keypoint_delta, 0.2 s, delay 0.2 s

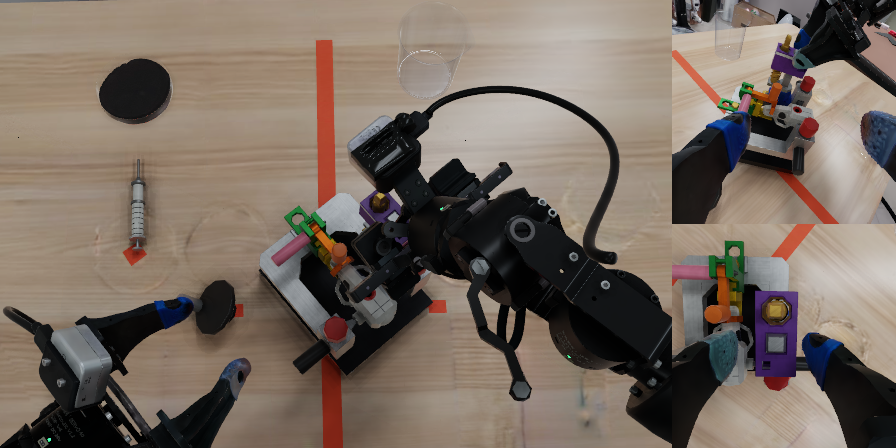R 50 657 211, -31 88 37, 76 0 65, 43. L -96 606 101, 75 14 65, 66 -32 -68, 69. Camera 816, 0 95 30, 100 0 0

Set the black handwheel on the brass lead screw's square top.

R506471495498498501506498506 L500500500503498497497501503
